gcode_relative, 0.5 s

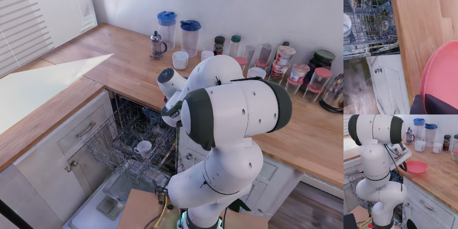R 431 112 77, 36 -26 -89, 78 -44 45, 5. Camera -370 47 871, 69 13 -71, 19 -98 0

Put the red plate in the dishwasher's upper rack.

G91 G1 X-18.2 Y57.1 Z-1.2 A-0.5 B0.6 C7.7 S0.0
